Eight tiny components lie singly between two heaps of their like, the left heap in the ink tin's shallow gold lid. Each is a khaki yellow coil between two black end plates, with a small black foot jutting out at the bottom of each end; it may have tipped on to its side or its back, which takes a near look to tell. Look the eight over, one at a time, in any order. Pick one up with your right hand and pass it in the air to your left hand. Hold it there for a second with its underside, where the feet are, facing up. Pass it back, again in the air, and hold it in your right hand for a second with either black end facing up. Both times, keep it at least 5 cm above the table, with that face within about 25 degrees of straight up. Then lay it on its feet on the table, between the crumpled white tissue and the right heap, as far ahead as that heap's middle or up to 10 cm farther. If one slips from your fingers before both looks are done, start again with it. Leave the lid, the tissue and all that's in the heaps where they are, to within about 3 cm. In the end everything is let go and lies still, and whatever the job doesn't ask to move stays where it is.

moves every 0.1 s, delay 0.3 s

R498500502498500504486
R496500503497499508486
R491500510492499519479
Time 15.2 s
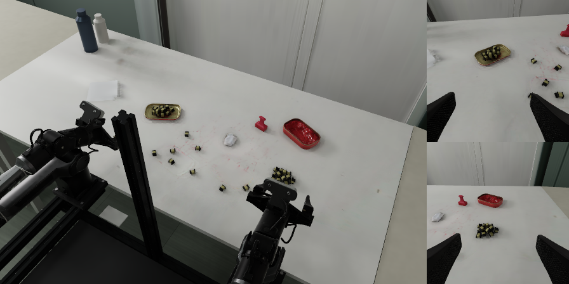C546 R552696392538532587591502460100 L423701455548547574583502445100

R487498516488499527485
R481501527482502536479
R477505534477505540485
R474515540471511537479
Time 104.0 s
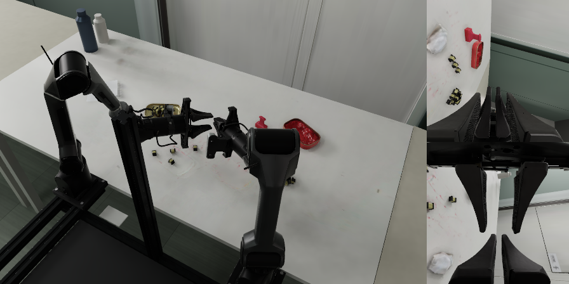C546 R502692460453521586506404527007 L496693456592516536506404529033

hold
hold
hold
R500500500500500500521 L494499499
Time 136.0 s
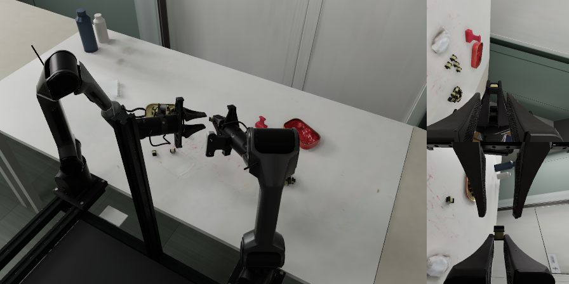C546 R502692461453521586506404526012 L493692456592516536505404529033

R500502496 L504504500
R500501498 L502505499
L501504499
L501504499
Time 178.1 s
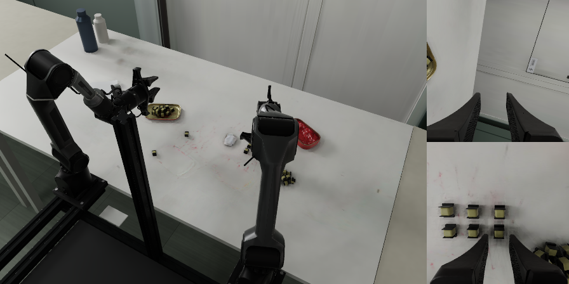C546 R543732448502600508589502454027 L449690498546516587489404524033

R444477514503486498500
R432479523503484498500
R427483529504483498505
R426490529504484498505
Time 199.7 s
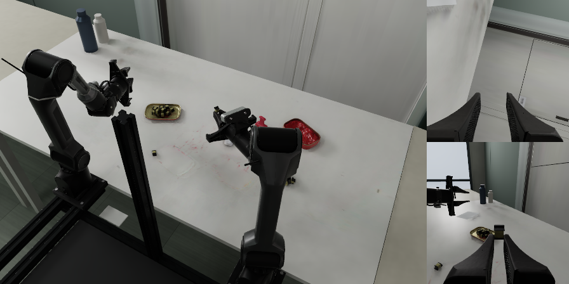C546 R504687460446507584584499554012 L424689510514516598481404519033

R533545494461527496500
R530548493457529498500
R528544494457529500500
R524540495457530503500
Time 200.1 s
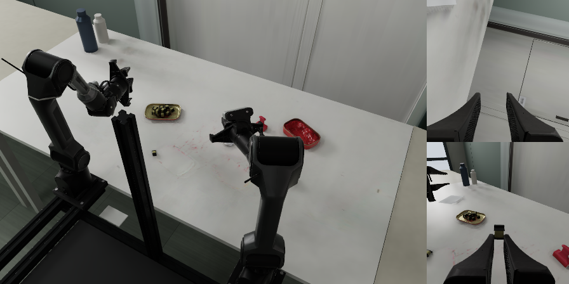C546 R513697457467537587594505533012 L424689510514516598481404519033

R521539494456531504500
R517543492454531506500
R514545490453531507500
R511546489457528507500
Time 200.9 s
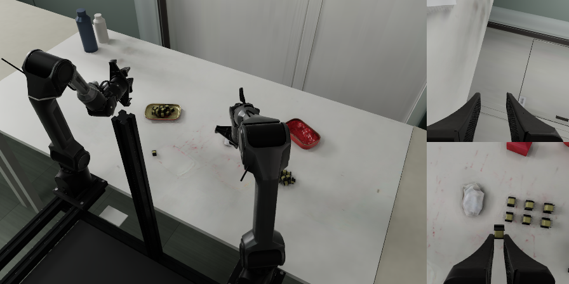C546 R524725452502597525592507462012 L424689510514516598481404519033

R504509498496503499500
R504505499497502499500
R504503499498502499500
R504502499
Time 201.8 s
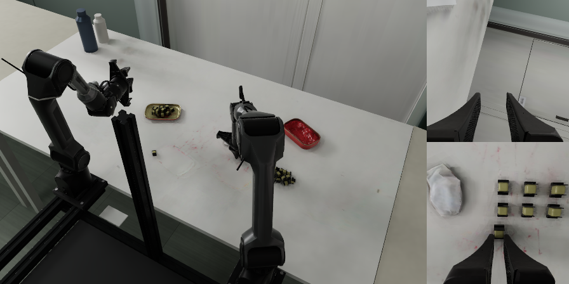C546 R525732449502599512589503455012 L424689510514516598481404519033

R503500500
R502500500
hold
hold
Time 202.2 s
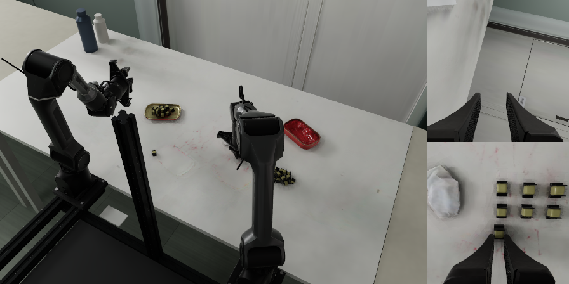C546 R525732450503599511589502455012 L424689510514516598481404519033

hold
R500500500500500500516
R500500499500500500516
R497494498501499500510
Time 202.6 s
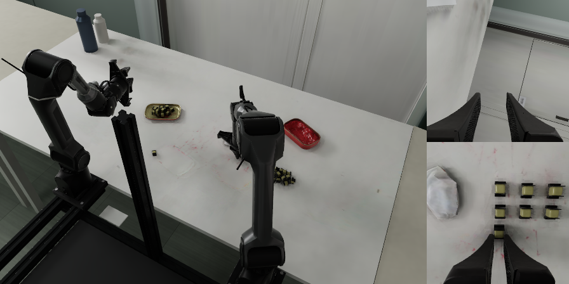C546 R525732450503599511589502454012 L424689510514516598481404519033

R495489496502498501500
R477481494502492500500
R460475493501487500500
R438477494499480500500
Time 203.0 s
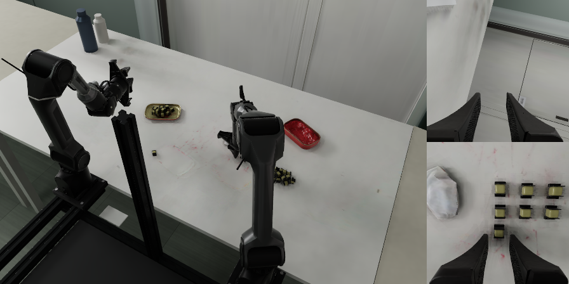C546 R525731450503599511589502454028 L424689510514516598481404519033

R426479497499475499500
R419482501500474500505
R416489501500475500505
R417495501500476500500
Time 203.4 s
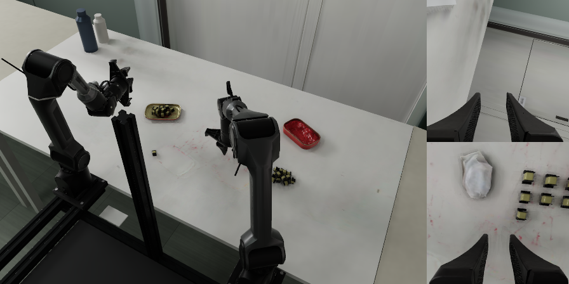C546 R510724449502599512596502471028 L424689510514516598481404519033

R417498501500478501500
R417501502501479501500
R416502502502480502500
R429505500502484502500
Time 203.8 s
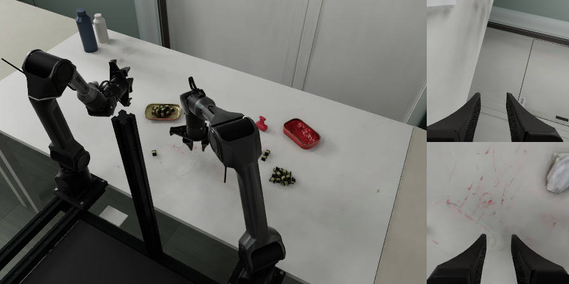C546 R483721451499599513600501498032 L424689510514516598481404519033

R443506499502487502500
R465506498500492502500
R481506498500495501500
R491503497
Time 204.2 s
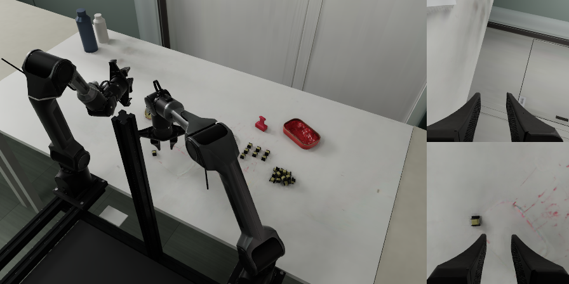C546 R459723452495599516599502517032 L424689510514516598481404519033

R494501497
R495499498
R495498498
R495499498
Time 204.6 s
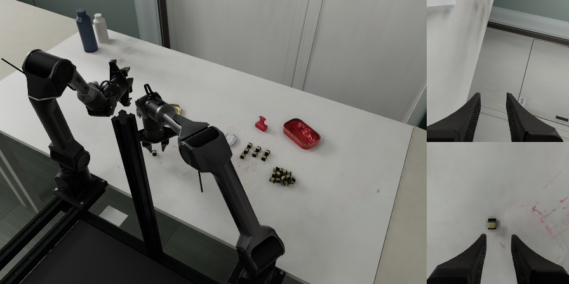C546 R456725452495599515598502519032 L424689510514516598481404519033

R495499498
R496498499
R497499500
R498499500
hold
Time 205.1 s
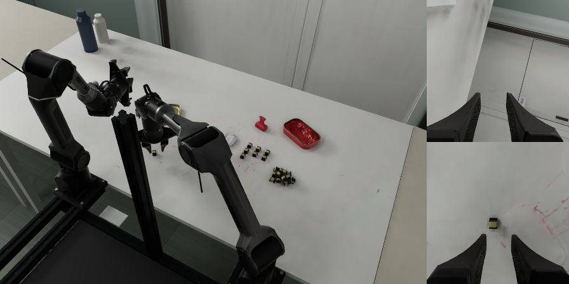C546 R455725452494599515598502521032 L424689510514516598481404519033

hold
R497503502
R495507503
R494517503498499499500
R495526502497499498500
R498523501497499498500
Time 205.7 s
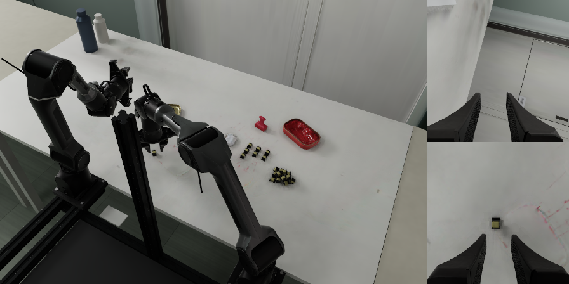C546 R454725452494599515598503521032 L424689510514516598481404519033

R500517499497500498500
R500508499
R501502500
R501501499
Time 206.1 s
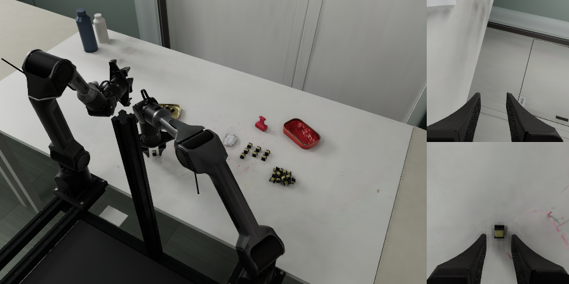C546 R453732453495599513598502522032 L424689510514516598481404519033

R502501499
R502502498
R502502498
R502502498
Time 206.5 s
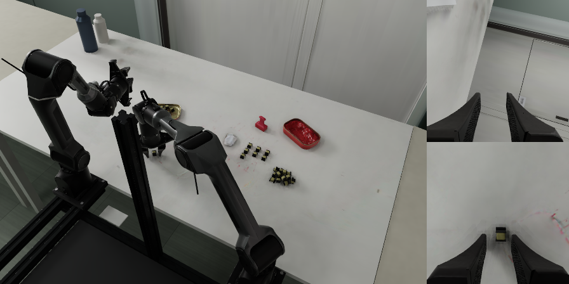C546 R452732453495599513598502522032 L424689510514516598481404519033

R502502498
hold
hold
hold
R501500499500500500476
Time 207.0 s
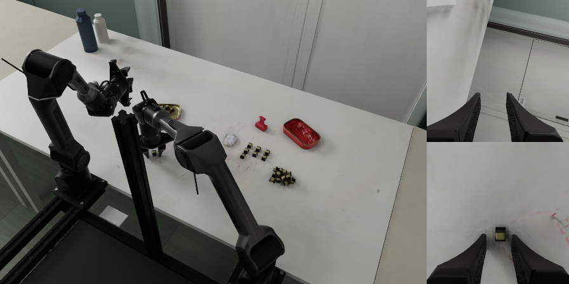C546 R452733453495599512598502522032 L424689510514516598481404519033

R501501500500500500476
R501500499500500500489
R500500499
hold
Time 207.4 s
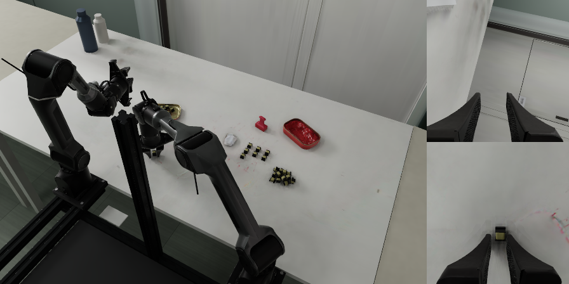C546 R452733453495599512598502522012 L424689510514516598481404519033

hold
R501495500501499500504
R502489501503498501500
R505482502510488500500
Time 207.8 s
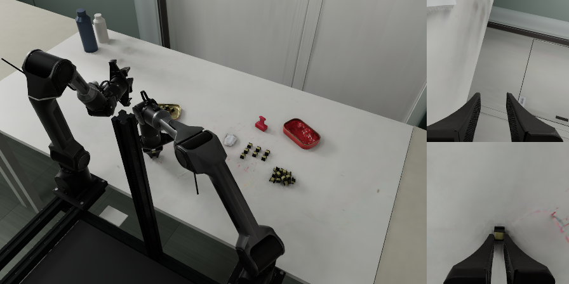C546 R453733453495599512598502522012 L424689510514516598481404519033

R507476505517478500500
R511473508526466499500
R513471510531459498500
R515472510535456496500 L505500495500502500500
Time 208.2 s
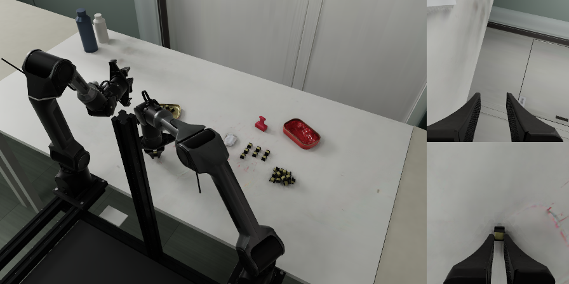C546 R455730451494598516595500531012 L424689510514516598481404519033

R516471511536455495500 L509501490500504500500
R520471512538457495500 L521501475499510500500
R523470512539458494500 L531502462499515500500
R526468510541460493500 L543502449499522500500
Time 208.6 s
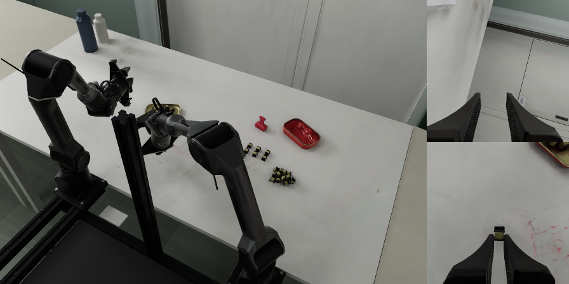C546 R460723453482589542570482569012 L425689509516516597481404519033

R528467509542462493500 L550503442499527500500
R535464508544467492500 L555503438500530499500
R541462507546471492500 L556503436500532499500
R550459505545478492500 L557503436499533499500
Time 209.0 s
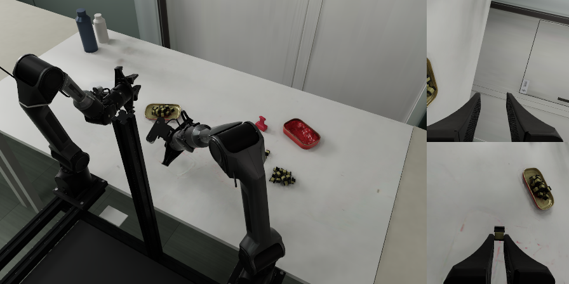C546 R469715456462569561533448579012 L436689495536516592485404523033

R555457504544484493500 L557502437499533499500
R554460503536491495500 L560503438499533499500
R550464502529497496500 L561503439498532500500
R536473501520500497500 L565505446498529500500
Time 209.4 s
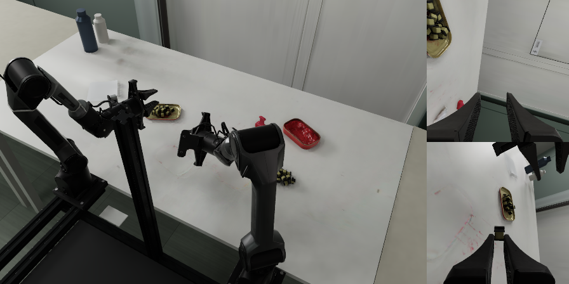C546 R486703459448541575509415552012 L455689475567516573493404527033

R525480501513501498500 L569506452498527500500
R512487501508500499500 L560508468498519500500
R505491501504499500500 L549507481499512500500
R501493500503499501500 L531505492499506500500
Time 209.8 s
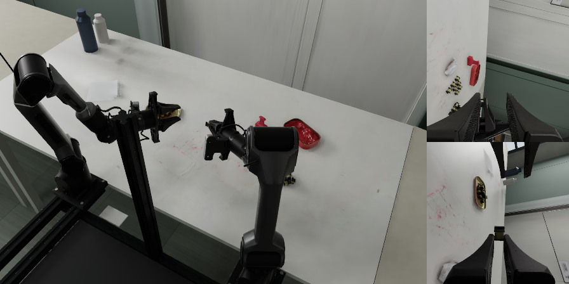C546 R500695459448523582506405530012 L476690459587516546503404529033

R500494500 L519504498499503500500
R500494501 L510504499
R500494501 L506504498
R500495501 L504503498
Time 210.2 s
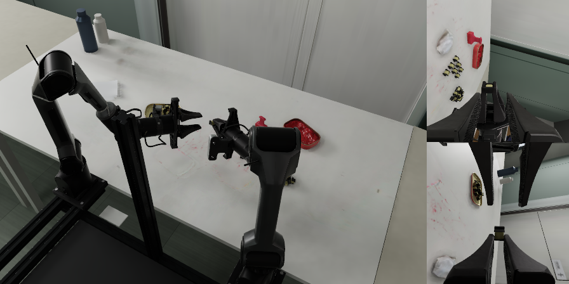C546 R501694459448522583505404528012 L488692455591516538505404529033

R500496501 L504503498
R500497501 L504503498
R500498501 L504502498
L503501498
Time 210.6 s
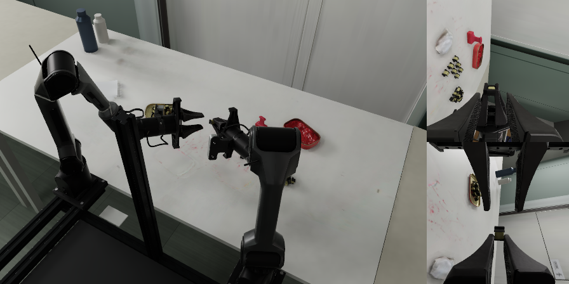C546 R501693459448520583506404527012 L489692455591516538505404529033

L502501498
L501501499
hold
hold
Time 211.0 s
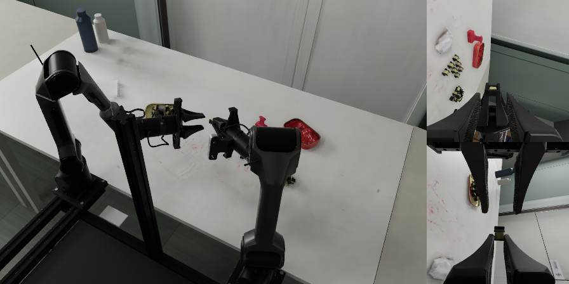C546 R501693459448520583506404527012 L490692455592517537505405530033

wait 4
L503501500
L507501500500500501500
L512502502500499502500
L515504503500498503500
L511506504499498504500
L507506504499499503500
